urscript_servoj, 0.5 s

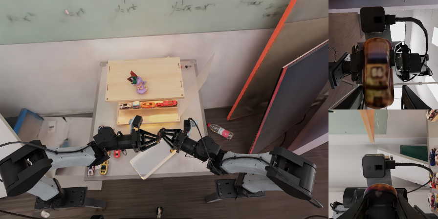R joints 59 77 20 57 0 90, 198 -59 214, 51 86 0, 0 -1 -100, 28. L joints -56 96 38 60 32 -90, 172 -29 218, 3 -100 1, -2 1 100, 39. Camera -93 -42 956, 47 -3 -88, -5 -100 1
servoj([1.0328, 1.3444, 0.3465, 0.9950, -0.0008, 1.5670]) # right
rq_move(183) # right
servoj([-0.9839, 1.6838, 0.6573, 1.0387, 0.5534, -1.5645]) # left
rq_move(155) # left

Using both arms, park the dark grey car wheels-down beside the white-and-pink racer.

servoj([1.0349, 1.3466, 0.3455, 1.0093, 0.0039, 1.5672]) # right
rq_move(202) # right
servoj([-0.9942, 1.6999, 0.6790, 1.0255, 0.5276, -1.5680]) # left
rq_move(200) # left
